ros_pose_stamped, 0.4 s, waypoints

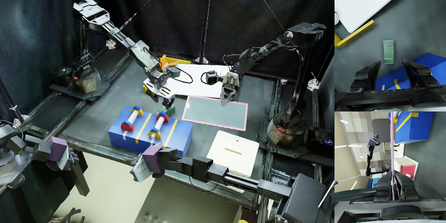R -59 -211 161, -97 12 -19, 19 0 -98, 3. L -51 42 77, 22 -12 -97, -41 -91 2, 62. Camera -799 -279 800, 68 27 -68, 37 -93 0
right_pose: {position: {x: -0.0594, y: -0.2114, z: 0.1612}, orientation: {x: -0.571, y: -0.519, z: 0.416, w: 0.481}}
right_gripper: {position: 0.0033}
left_pose: {position: {x: -0.0508, y: 0.0418, z: 0.0774}, orientation: {x: 0.970, y: -0.209, z: 0.119, w: 0.034}}
left_gripper: {position: 0.0620}

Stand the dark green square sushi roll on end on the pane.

right_pose: {position: {x: -0.0594, y: -0.2114, z: 0.1615}, orientation: {x: -0.572, y: -0.518, z: 0.416, w: 0.481}}
right_gripper: {position: 0.0000}
left_pose: {position: {x: -0.0462, y: 0.0460, z: 0.0753}, orientation: {x: 0.969, y: -0.212, z: 0.121, w: 0.032}}
